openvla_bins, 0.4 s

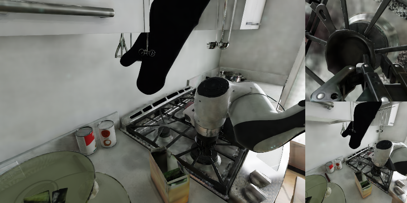R 215 189 607, 20 65 73, -18 76 -63, 24. Camera 503, -1 -90 -43

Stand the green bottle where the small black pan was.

107 119 71 125 115 156 69
